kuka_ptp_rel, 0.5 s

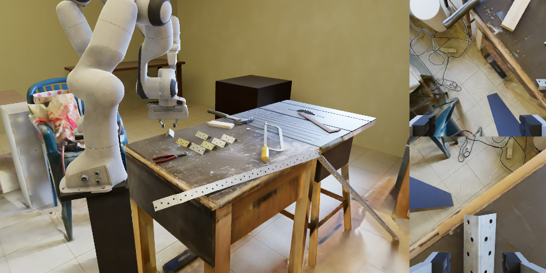R joints 25 28 23 -133 -28 157 40, 312 117 51, -1 0 -100, 97 -24 -1, 46. L joints -2 -20 15 -147 7 128 68, 404 369 290, 0 0 -100, -28 -96 0, 77. Camera 42 -1251 521, 30 88 -36, 95 -32 0

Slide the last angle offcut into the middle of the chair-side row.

R: PTP_REL {A1 0.23, A2 0.73, A3 -0.39, A4 0.25, A5 -0.61, A6 0.45, A7 0.41}
R: GRIP(48.5)
L: GRIP(77.9)
